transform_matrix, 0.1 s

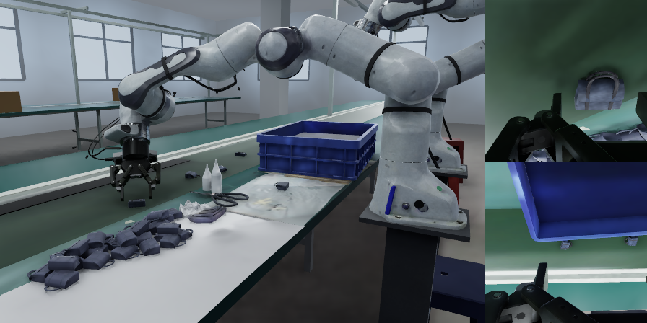R 351 -366 392, 49 1 -87, 0 100 1, 88. L 634 611 21, -41 43 -81, -73 -68 1, 70. Camera -114 1270 335, 51 -83 -22, -85 -52 0
right matrix: -0.873 -0.003 0.487 0.351 0.001 1.000 0.008 -0.366 -0.487 0.008 -0.873 0.392; gripper: 0.088
left matrix: 0.544 -0.734 -0.407 0.634 -0.598 -0.679 0.425 0.611 -0.588 0.012 -0.808 0.021; gripper: 0.070

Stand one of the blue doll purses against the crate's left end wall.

left matrix: 0.547 -0.739 -0.393 0.630 -0.606 -0.674 0.422 0.614 -0.577 0.007 -0.817 0.018
